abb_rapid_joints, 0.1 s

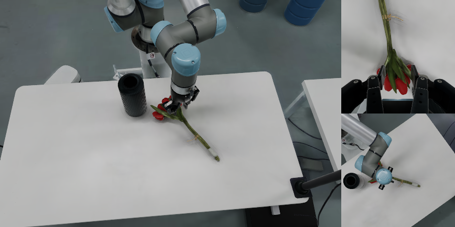R joints 142 -99 -107 -64 89 -5, 428 328 164, 1 0 -100, 84 -54 1, 46. Camera 825 457 976, -40 -17 -90, -41 91 1
MoveAbsJ [142.3,-99.4,-106.6,-64.0,88.6,-4.8], vmax, fine, tool0;
g_MoveTo 46.3;

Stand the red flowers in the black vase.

MoveAbsJ [144.5,-103.4,-107.0,-59.9,89.0,-12.7], vmax, fine, tool0;
g_MoveTo 46.1;
